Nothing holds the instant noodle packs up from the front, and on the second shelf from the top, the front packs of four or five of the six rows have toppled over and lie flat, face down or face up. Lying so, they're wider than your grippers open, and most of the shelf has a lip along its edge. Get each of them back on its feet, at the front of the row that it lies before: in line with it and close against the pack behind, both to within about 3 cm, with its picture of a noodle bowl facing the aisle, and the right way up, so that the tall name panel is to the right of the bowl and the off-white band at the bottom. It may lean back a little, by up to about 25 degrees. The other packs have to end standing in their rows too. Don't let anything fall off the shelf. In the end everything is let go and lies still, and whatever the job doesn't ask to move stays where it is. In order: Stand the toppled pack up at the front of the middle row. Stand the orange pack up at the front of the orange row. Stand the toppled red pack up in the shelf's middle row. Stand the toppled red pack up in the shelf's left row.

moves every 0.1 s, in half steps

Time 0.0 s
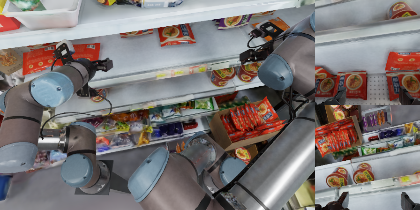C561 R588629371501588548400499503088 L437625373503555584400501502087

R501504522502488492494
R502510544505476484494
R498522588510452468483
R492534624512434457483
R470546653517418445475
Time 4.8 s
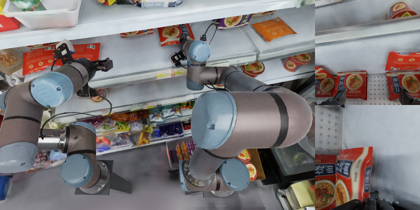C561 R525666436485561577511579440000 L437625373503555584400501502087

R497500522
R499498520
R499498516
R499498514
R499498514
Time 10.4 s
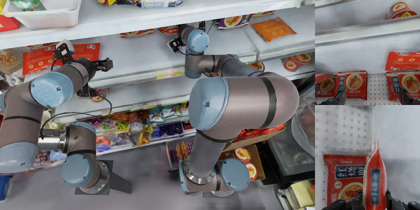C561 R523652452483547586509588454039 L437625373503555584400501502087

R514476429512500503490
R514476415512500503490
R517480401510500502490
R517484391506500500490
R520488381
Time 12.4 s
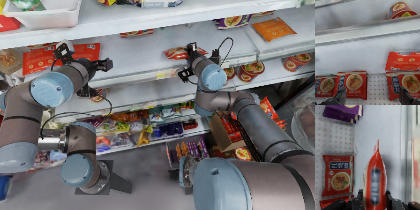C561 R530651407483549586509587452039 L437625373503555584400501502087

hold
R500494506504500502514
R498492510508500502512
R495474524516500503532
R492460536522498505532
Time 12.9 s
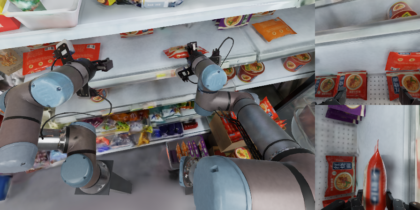C561 R530650409483546587509589455046 L437625373503555584400501502087

R490452538526498505529
R490446538530498505519
R490448536532500506506
R492450534532500506500
R490456538528500505500
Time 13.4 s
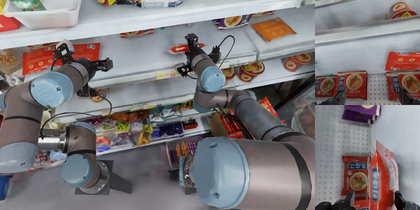C561 R529643413482534592507594467071 L437625373503555584400501502087

R490460542526500505500
R490468546520500505500
R490476548516500505500
R487484553510500502500
R487488557506500502500
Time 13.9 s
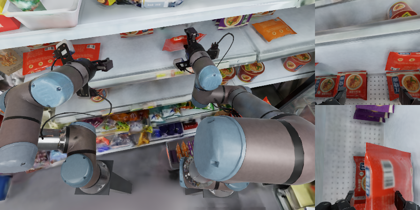C561 R528638420481522596505597478071 L437625373503555584400501502087

R487494561
R487496563
R487498563
R487500563
R485502563
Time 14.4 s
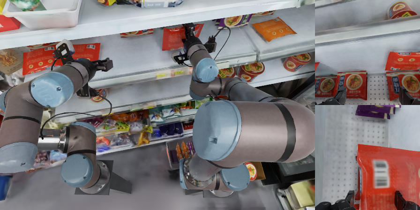C561 R526637429481521596504598479071 L437625373503555584400501502087

R485502563
R485502563
R485502563
R487502553
R490502546
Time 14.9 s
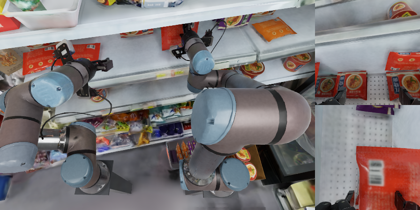C561 R524637438481521596504598479071 L437625373503555584400501502087

R492502536
R493502528
R495502518
R495502512
R498504508
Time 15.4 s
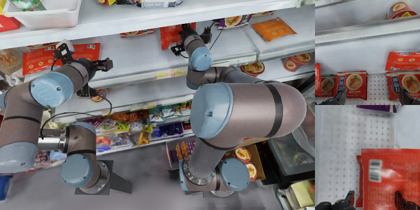C561 R524637442481521596504598479071 L437625373503555584400501502087

R498504504
R498504504
hold
hold
hold
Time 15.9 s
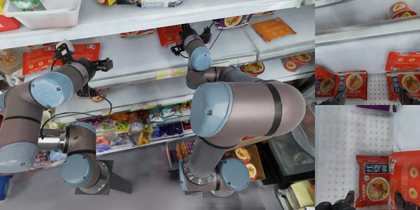C561 R523637443481521596504598479071 L437625373503555584400501502087

hold
hold
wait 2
R499504478494500498481
R498508456488500497481
R496528424476500495460
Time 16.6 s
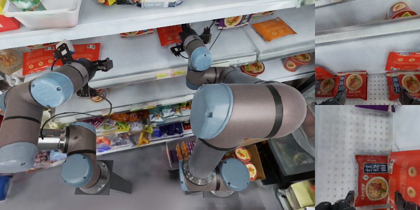C561 R523638441481523596504597477064 L437625373503555584400501502087

R495544398464500492460
R495580406452500490460
R498608420444500489460
R499612444446500489463
R500608464452500492470
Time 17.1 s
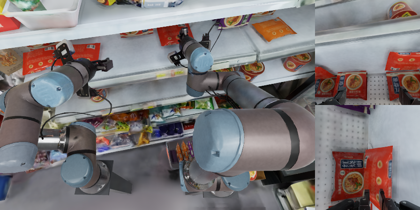C561 R523649429483545588509589456016 L437625373503555584400501502087

R501578478466500494482
R501552488478500495488
R500528492488500497500
R500512496494500498500
R500504498
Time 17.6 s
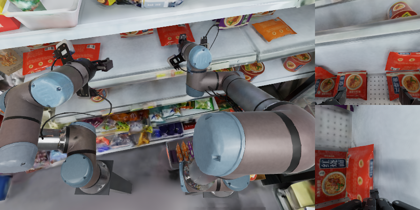C561 R523657427484556582511583445000 L437625373503555584400501502087

hold
hold
hold
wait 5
R502506504
R502514506496500500500
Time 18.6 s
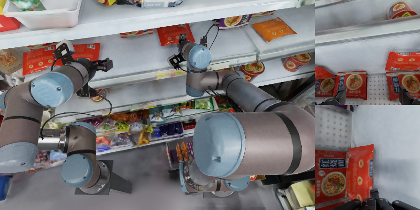C561 R523657427485556581511583445000 L437625373503555584400501502087

R504522510
R505528512492500500500
R505530514492500500500
R505532514492502500500
R505532516492502500500
